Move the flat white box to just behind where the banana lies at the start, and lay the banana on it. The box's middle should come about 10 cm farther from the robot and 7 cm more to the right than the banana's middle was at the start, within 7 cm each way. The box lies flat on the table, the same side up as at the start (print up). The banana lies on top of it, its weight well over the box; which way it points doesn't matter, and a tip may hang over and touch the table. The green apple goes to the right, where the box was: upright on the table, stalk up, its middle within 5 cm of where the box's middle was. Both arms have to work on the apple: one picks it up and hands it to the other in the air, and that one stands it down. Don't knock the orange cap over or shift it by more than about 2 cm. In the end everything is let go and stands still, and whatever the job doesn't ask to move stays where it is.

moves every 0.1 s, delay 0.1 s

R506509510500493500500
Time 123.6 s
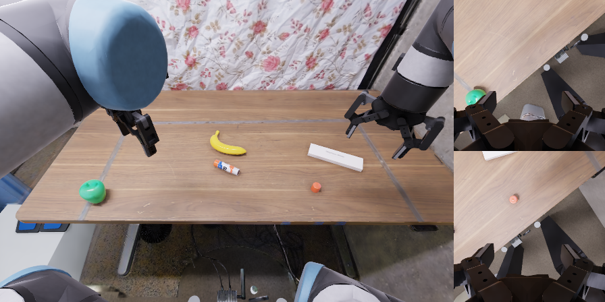C547 R577584329498600499575501434085 L453582330499600501574501433085

R512518521500486500500
R519529533500475500500
R521534537500469500500
R522536538500464500500
R522535536500463500500
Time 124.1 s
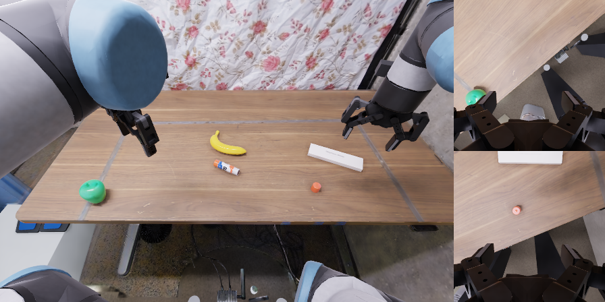C547 R584596343498600499595501468085 L453582330499600501574501433085

R521533534501463500500
R521532534501462500500
R520530533501463500500
R519530533500463499500
R520530533500463499500
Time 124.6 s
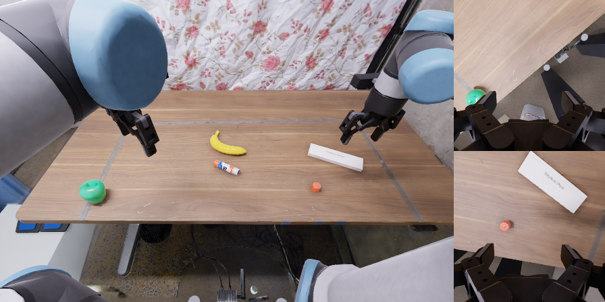C547 R593610358499600499596501527085 L453582330499600501574501433085

R520531533500462499500
R521532535501462500500
R521533536501463500500
R522534538501465500500
R522534538500467500500
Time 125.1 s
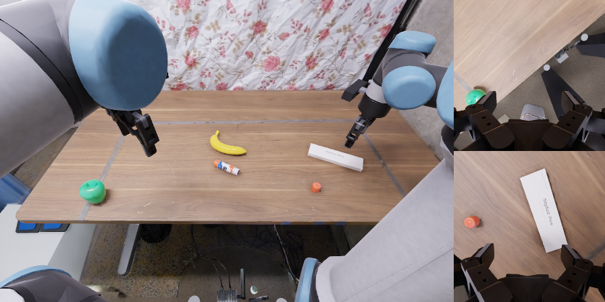C547 R602624374500600500564500577085 L453582330499600501574501433085

R519529531500476500500
R515523524500483500500
R508512512500492500500
R504506506500496500500
R502502500
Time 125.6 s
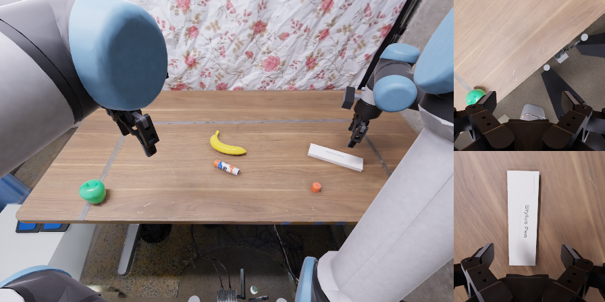C547 R608632384500600500542500591085 L453582330499600501574501433085

R501502500
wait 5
R494511499500500500495
R487521498500501500495
R483536497500501500495
R484543498
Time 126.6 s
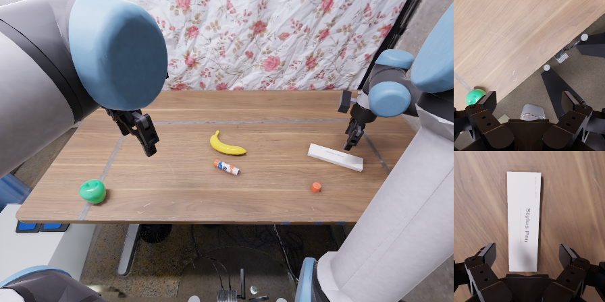C547 R605639383500600500543500590080 L453582330499600501574501433085

R490544498
R495538499
R498528499
R499520500
R499510500
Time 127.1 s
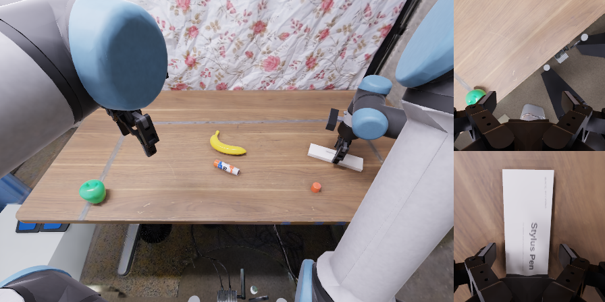C547 R603655383500600500543500590080 L453582330499600501574501433085

R499504500
hold
hold
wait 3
R499500500500500500482
R499500500500500500482
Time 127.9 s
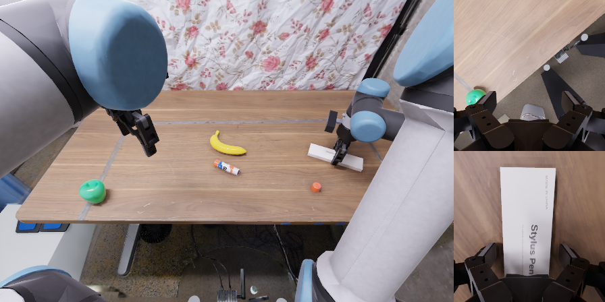C547 R603656383500600500543500590078 L453582330499600501574501433085

R499499500500500500477
R499499500500500500491
R500499500500500500460
R500499500500500500460
R500490499500500500460
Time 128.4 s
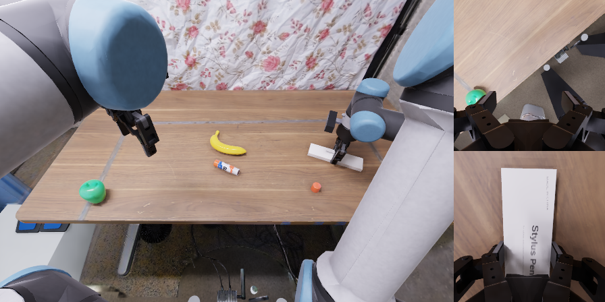C547 R603656383500600500543500590055 L453582330499600501574501433085

R500481499500500500460
R495466502
R491458505
R470460515
R453469522
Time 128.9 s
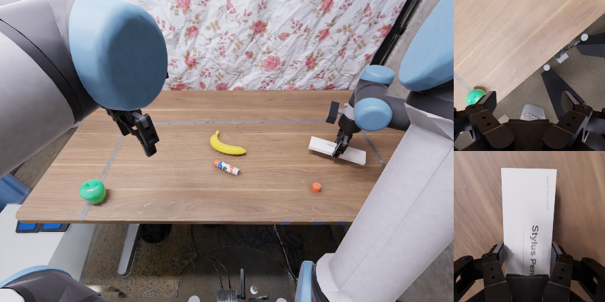C547 R599643385500600500543500590054 L453582330499600501574501433085

R437483528
R435492529
R432499530
R432499530
R432499529
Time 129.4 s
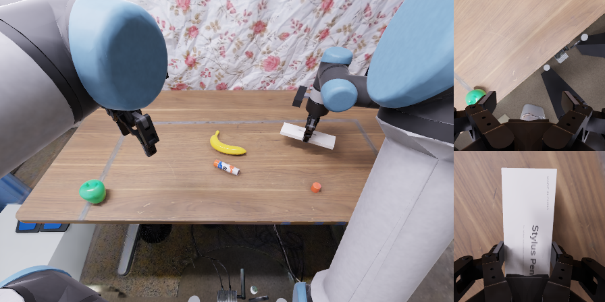C547 R568639398500600501543499590054 L453582330499600501574501433085

R432500529
R433500529
R433500529
R433500529
R432501529
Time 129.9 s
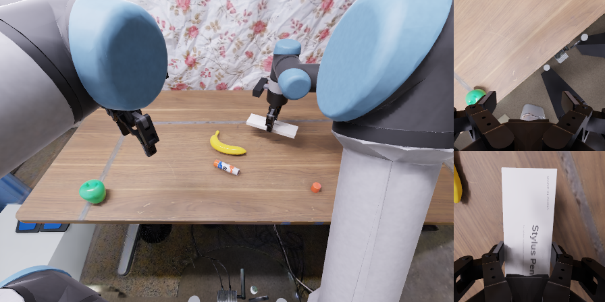C547 R537638412500600501543499590054 L453582330499600501574501433085

R437511527
R442520525
R463533516
R480538509
R495534502
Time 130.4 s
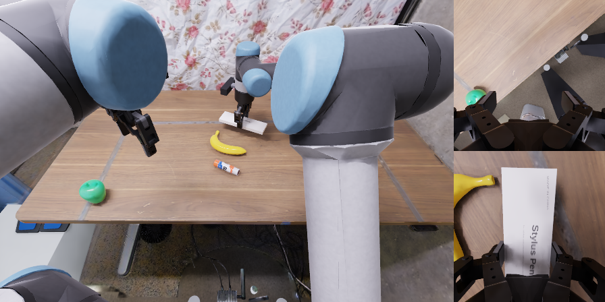C547 R516648422500600500543500590054 L453582330499600501574501433085

R498526501
R500515500
R500510500
R500504501
R500503501
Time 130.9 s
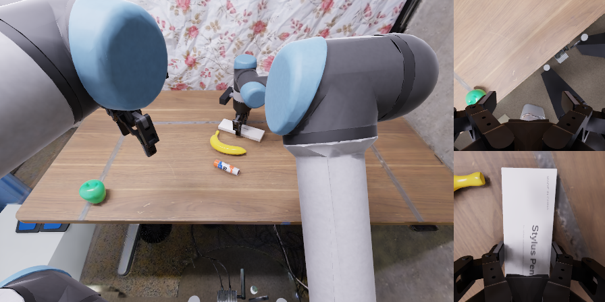C547 R515655422500600500543500590054 L453582330499600501574501433085

hold
hold
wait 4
R500500500500500500518
R500499500500500500518
R500493500500500500518
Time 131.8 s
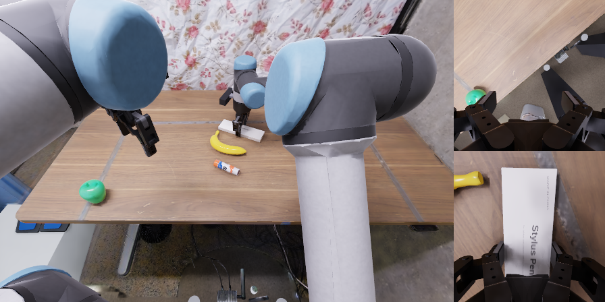C547 R515656422500600500543500590060 L453582330499600501574501433085

R500487500500500500512
R499475497
R498467495
R489463481
R481466468
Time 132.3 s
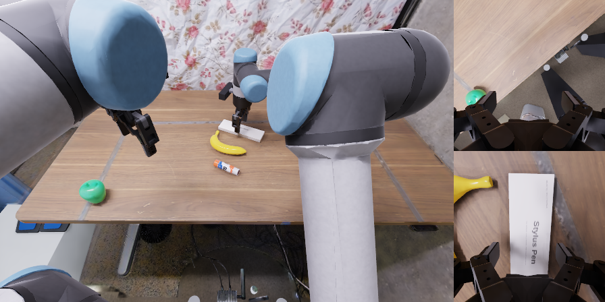C547 R514647420500600500543500590072 L453582330499600501574501433085

R472476453500499500500
R470486448
R472493451500498500500
R476493458
R482494469
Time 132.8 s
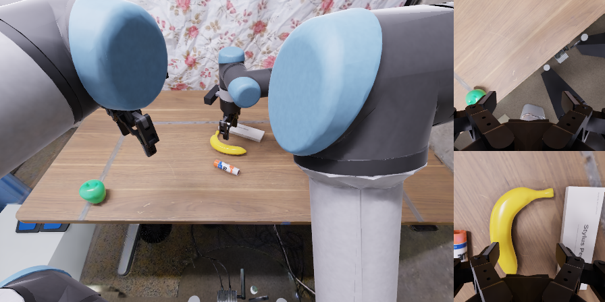C547 R501641399500600500541500591072 L453582330499600501574501433085

R485495475
R493496486
R497496493
R501496499
R501497500
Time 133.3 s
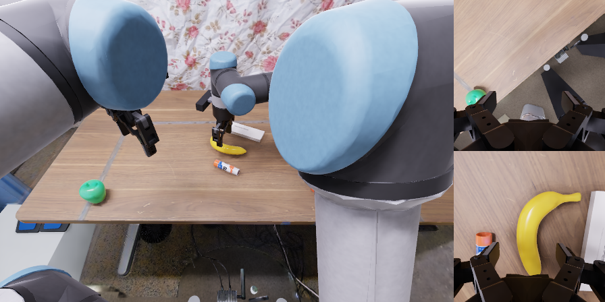C547 R497641393500600500541500591072 L453582330499600501574501433085

R501497500
R500498500
hold
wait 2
R495510501500505500490
R490521502500510500490
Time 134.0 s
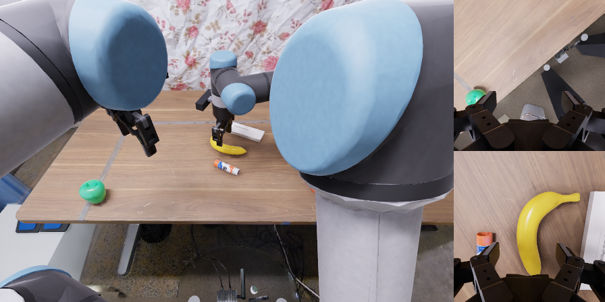C547 R497640393500600500542500591071 L453582330499600501574501433085

R490532502500509500491
R494536501500505500500
R498531500
R499524499
R499513499
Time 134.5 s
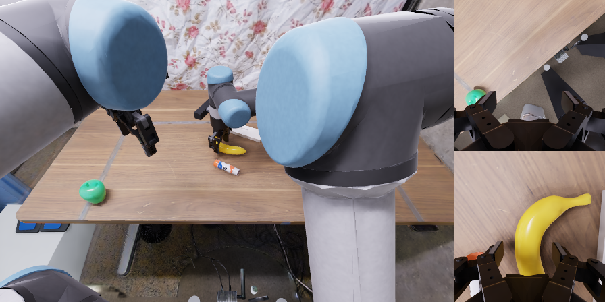C547 R494652394500600501550499586062 L453582330499600501574501433085

R499508499
R499505499
R499505499
R499505499
R500503499
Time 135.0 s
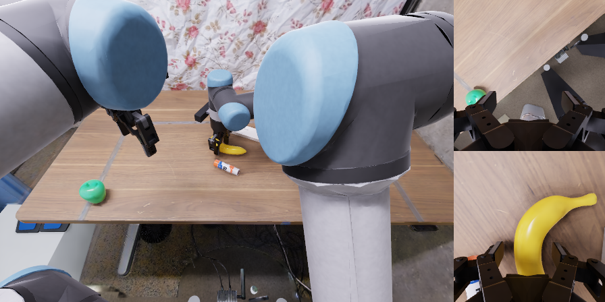C547 R494654394500600501550500586062 L453582330499600501574501433085

hold
hold
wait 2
R500500500500500500478
R500499500500500500478
R500499500500500500473
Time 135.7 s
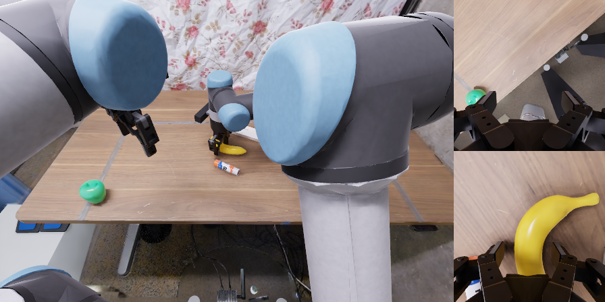C547 R494654394500600500550500586046 L453582330499600501574501433085

R500499500500500500487
R500499500500500500460
R500499500500500500466
R500491500500500500467
R500483500500500500467
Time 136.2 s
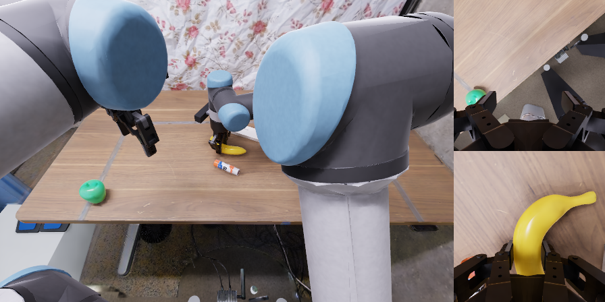C547 R494654394500600500550500586032 L453582330499600501574501433085

R505472507
R510467514500498500490
R523472530500494500490
R532480540500491500490
R538492547500489500490
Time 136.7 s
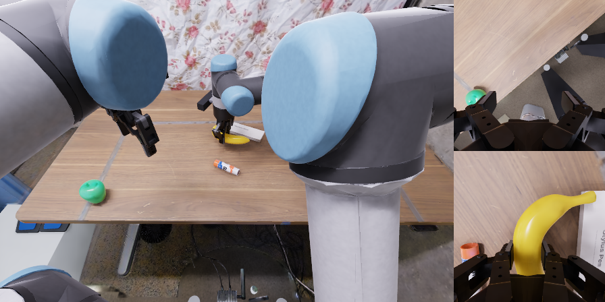C547 R501643403500600501545500590032 L453582330499600501574501433085

R537498546500489500490
R531509537499491500490
R525515529499494500490
R514519514499497500490
R508517506
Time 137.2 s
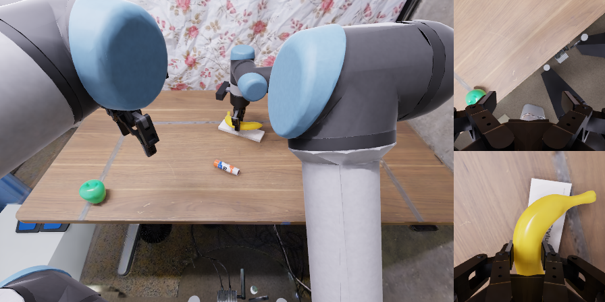C547 R513647418500600500533500595032 L453582330499600501574501433085

R503512501
R502509501
R502505500
R502502500
hold
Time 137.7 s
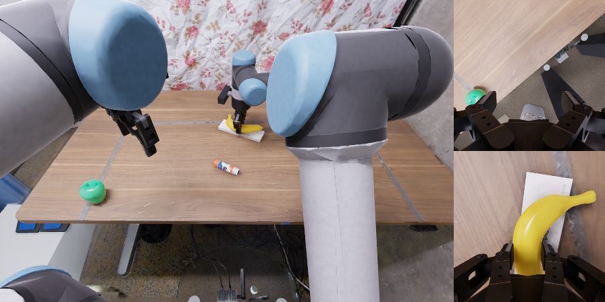C547 R513651418500600500532500595032 L453582330499600501574501433085

hold
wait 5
R500500500500500500532 L489508500502501499500
R500499500500500500532 L478515500505503497500
R500493500500500500540 L462526501509506494500
R500487500500500500540 L455530501512507493500
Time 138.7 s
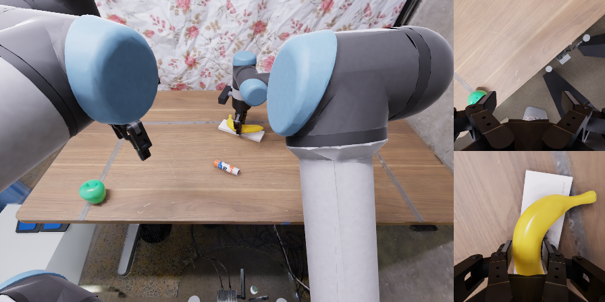C547 R514651418500600500533500595051 L446587330503600506572502431085

R500473500500500500534 L446536501516509491500
R500463500500500500523 L443538501519511489500
R498450493501502508512 L440540501521513487500
R497444486501505515500 L440540501521513487500
R494447466501507524500 L441540500521513487500
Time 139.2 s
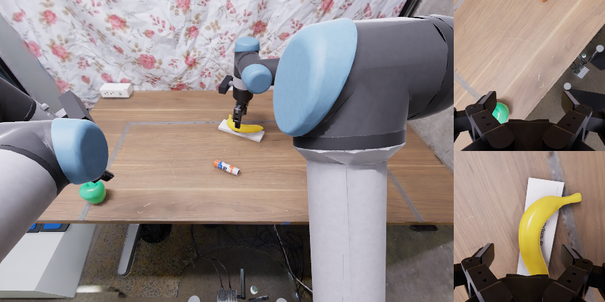C547 R513635416491600500535503594085 L420605331524592532560512421085

R492455452501508527500 L441541500522513487500
R491467439501509531500 L441540500521512488500
R490473438501510532500 L442540500519511489500
R491478437501509531500 L448535500515509491500
R491478439502509530500 L454530501513508493500
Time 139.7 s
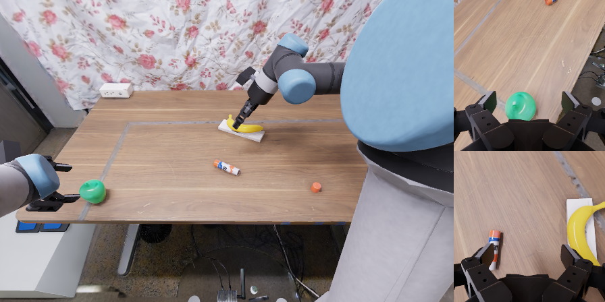C547 R509621390447584505542521588085 L394623331548571551548527417085

R493481446502507524500 L464522501509505495500
R493483453502506520500 L472517501507504497500
R495486465501504512500 L485509500503501498500
R496489472501503509500 L493503501
R498493486501501504500
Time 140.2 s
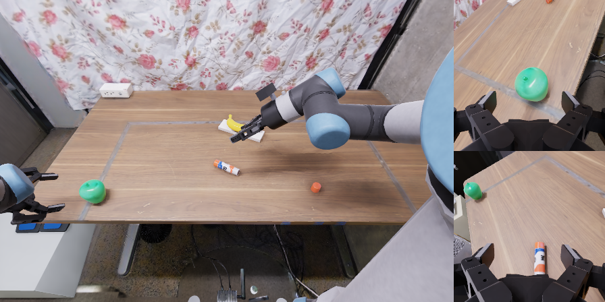C547 R506614369426566512542532585085 L383630331554564555546532417085

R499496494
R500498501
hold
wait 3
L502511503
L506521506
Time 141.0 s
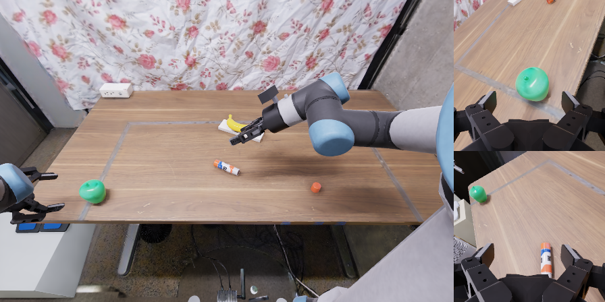C547 R506614368424564513542532585085 L383630332554564555546533417085

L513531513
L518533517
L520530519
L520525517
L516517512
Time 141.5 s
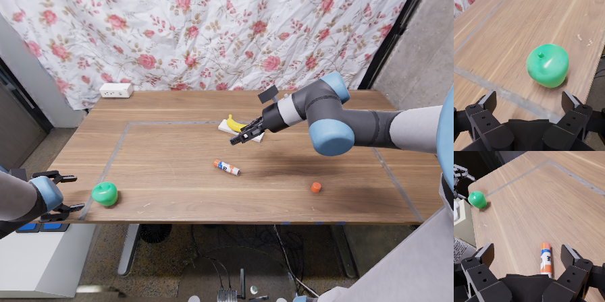C547 R506613368424564513542532585085 L390643339554564555546533417085

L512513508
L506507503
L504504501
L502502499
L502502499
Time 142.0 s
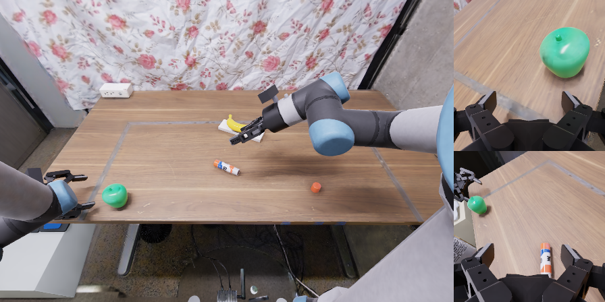C547 R506613368424564513542532585085 L392646341554564555546533417085

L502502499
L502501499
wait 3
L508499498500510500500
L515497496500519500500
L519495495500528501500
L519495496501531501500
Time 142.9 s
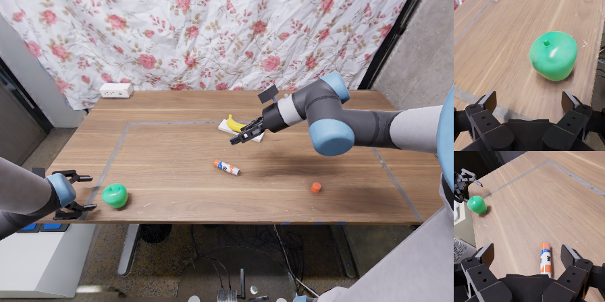C547 R506613368424564513542532585085 L397646340564564543529532410085

L520496497501534501500
L522497497501534500500
L525500498501522500500
L527502499501511500500
L522503500
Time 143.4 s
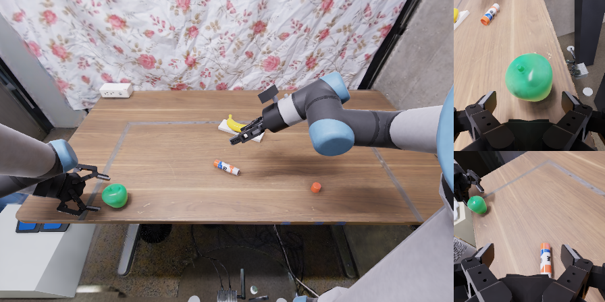C547 R506613368424564513542532585085 L408646338576564514490532406085

L516501501
L508500501
L503499501
hold
hold
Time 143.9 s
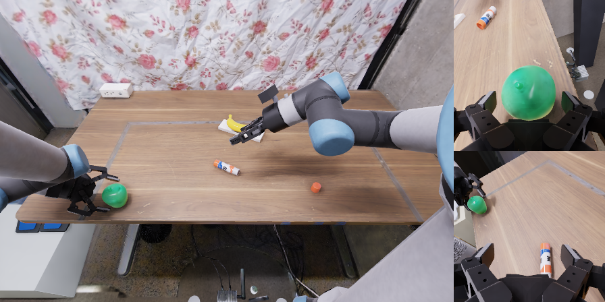C547 R506613368424564513542532585085 L412647338576564513489532406085

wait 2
L500499501500499500488
L500498501500499500488
L500498500500500500482
L500499500500500500492
L499500500500500500460
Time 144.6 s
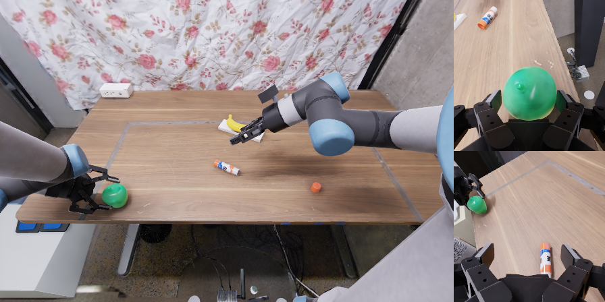C547 R506613368424564513542532585085 L412646338576564513489532406067

L499500500500500500460
L500490500500500500460
L500480500500500500460
L504464503
L509455505500501500490
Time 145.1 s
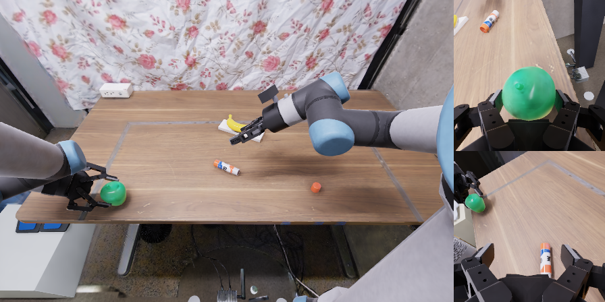C547 R506613368424564513542532585085 L412640338576564513489532406066

L530457515500504500490
L549466523500507500490
L566482530500509500490
L569491530500509500490
L572498531500510500490
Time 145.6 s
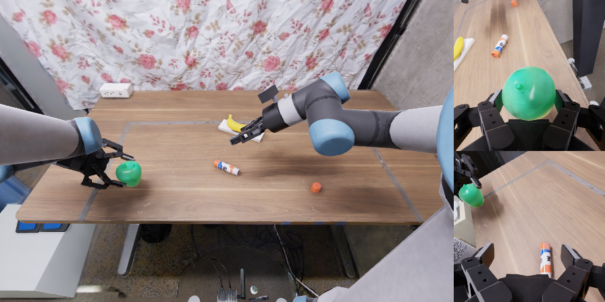C547 R506613368424564513542532585085 L434627348577564506480532408066

L571498530500511500490
L572499530500511500490
L572498531500511500490
L571498531500509500490
L570498531500509500490
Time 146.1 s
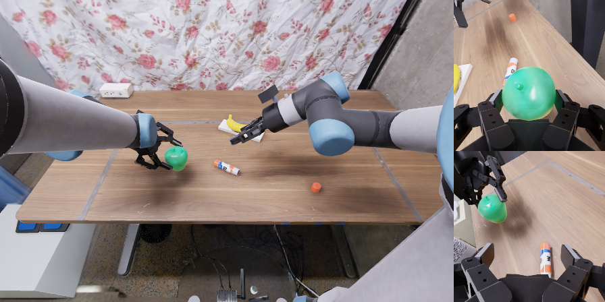C547 R506613368424564513542532585085 L467626361576564493464533413066

L562499528500507500490
L555499525499506500490
L540499518
L531499514
L516500507
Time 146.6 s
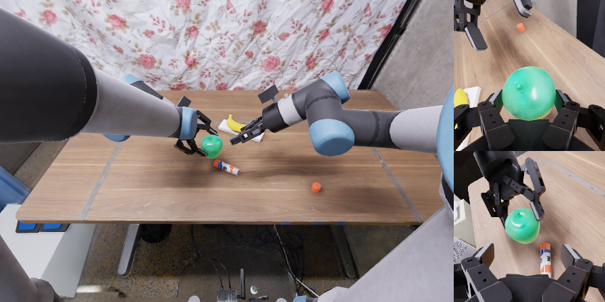C547 R506613368424564513542532585085 L489625371575564487458532415066

L508501504
hold
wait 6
R492507502
R483514504
R474522505
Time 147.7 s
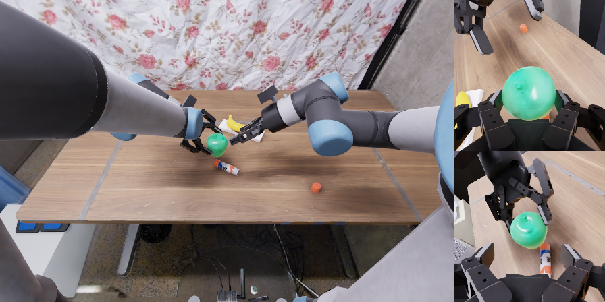C547 R503615369425564513542532585085 L491625372575564487458532415066

R472525505
R474524504
R478521503
R484515502
R488512501
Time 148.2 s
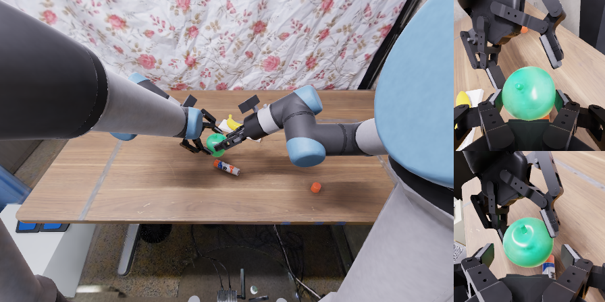C547 R493624371424564514542531585085 L491625372575564487458532415066

R494507500499500500491
R498504499499500500491
R500502500499500500486
R500502499499500500494
R500502499499500500492
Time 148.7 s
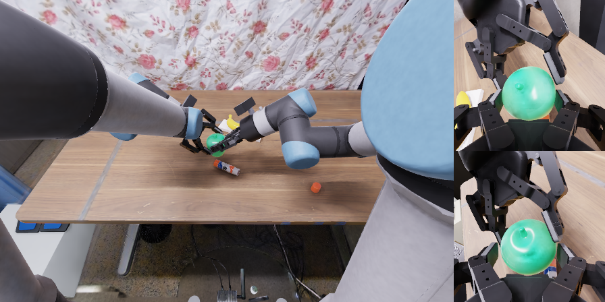C547 R491625371424564514542532585070 L491625372575564487458532415066

R501502499
R501501499499500500493
hold
R500501499500500500460
R500501499500500500460
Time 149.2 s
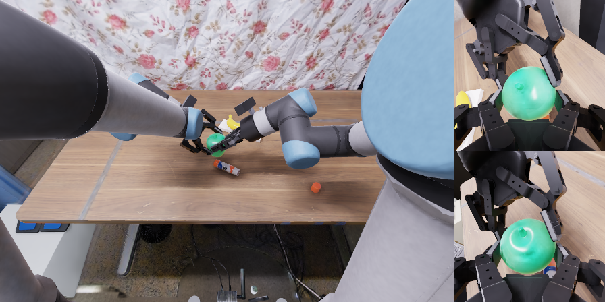C547 R492625371425564513542532585065 L491625372575564487458532415066

R500501499500500500460
R500501499499500500460
hold
hold
hold
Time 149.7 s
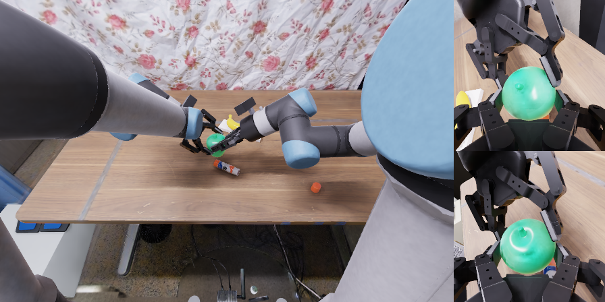C547 R492625371425564513542532585065 L491625372575564487458532415066

hold
L500499500501500499519
L500499500501500499519
R500500499 L495495501501500500519
L489491501500500500513
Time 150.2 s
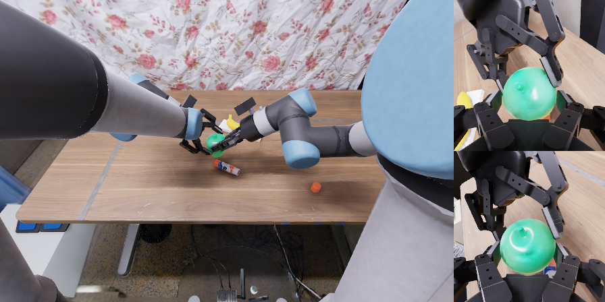C547 R492625371425564513542532585065 L491625372576564487458533415085

R509500498 L479483503
R518499497 L473478504
R534499497 L464470506
R543499498 L459466506
R558500502501501500490 L460466506
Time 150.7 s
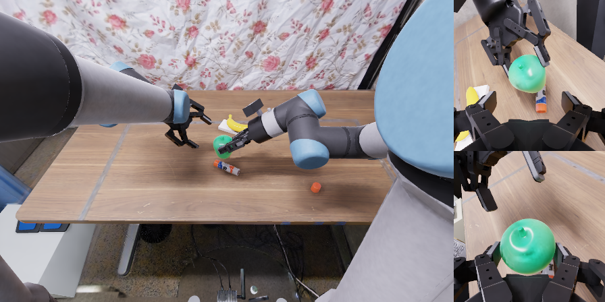C547 R502626369425564512542533584065 L479614374576564487458533415085

R566500506501502500490 L464470505
R574500510501503500490 L473478504
R576501511501504500490 L478483503
R577501512501505500490 L488492501
R577501513501505500490 L494496500
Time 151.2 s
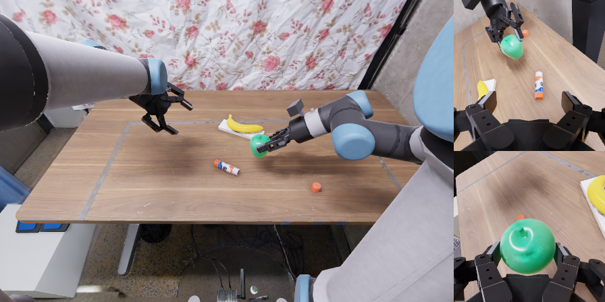C547 R534627372425564516546533582065 L467604376576564487458533415085

R577501514501504500490 L498500499
R578501513501504500490 L498500499
R578502513501505499490
R578502513501505499490
R578503513501504499490
